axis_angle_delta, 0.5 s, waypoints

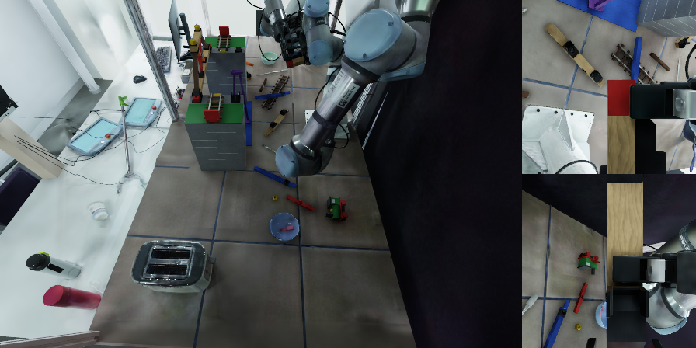R 297 129 484, -29 82 -50, 6 54 84, 50. L 225 127 494, -7 -54 -84, 29 -81 50, 21. Camera 384 1118 1019, 2 -57 -82, -100 -5 1

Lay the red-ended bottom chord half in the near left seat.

right position: -0.2 0.5 -0.4; rotation: -0.13 -0.23 0.96 0.1; gripper: 4.6
left position: 0.0 0.0 0.0; rotation: 0.40 -0.15 0.91 0.1; gripper: 0.0
